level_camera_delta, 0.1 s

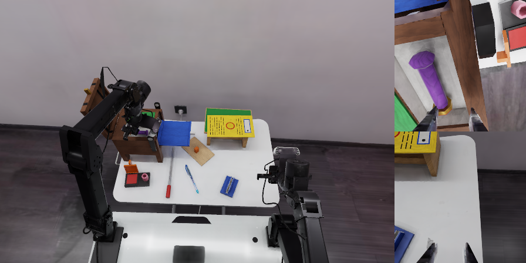R 270 778 376, 3 68 74, 100 0 -4, 22. L -267 789 552, -17 98 4, -25 -1 -97, 28. Camera 1007, -2 82 57, 100 2 0

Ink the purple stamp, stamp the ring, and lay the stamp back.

R500500500500500500501 L506505516500476499501
